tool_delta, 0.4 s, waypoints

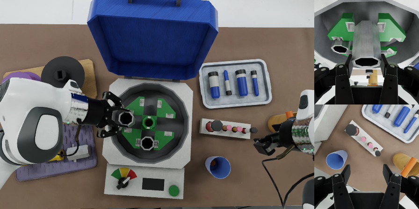R 327 580 3, 0 100 0, 83 0 56, 67. L -93 664 58, 61 79 -7, 10 1 99, 49. Camera 851, 2 99 16, 100 -2 0

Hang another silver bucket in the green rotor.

R500501500499499500499 L500496500497499497460
